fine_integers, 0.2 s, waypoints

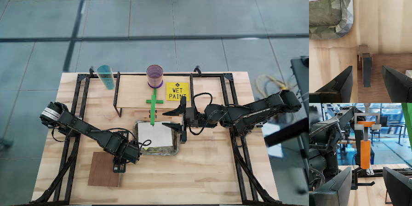R -42 -42 329, 6 100 -1, 100 -6 1, 36. L -141 158 102, 1 -1 -100, -100 3 -1, 34. Camera -300 -7 1038, 42 1 -91, 0 -100 -1
-4177,-4228,32860,-12564,-11980,-12486,3572,-14081,15753,10171,21833,-22580,271,3398

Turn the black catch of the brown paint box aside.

-4179,-4227,32861,-12564,-11981,-12486,3642,-14075,15817,9443,21788,-22623,239,3520
